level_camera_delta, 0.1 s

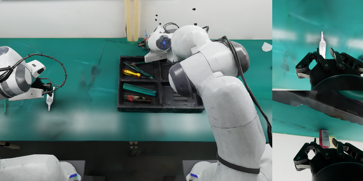R 69 793 776, -17 71 69, -97 1 -25, 70. L -479 788 393, 1 100 1, -99 1 -13, 51. Camera 847, 1 88 47, 100 -1 0

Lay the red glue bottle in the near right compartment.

R500500500500500500460 L500500500500500500501
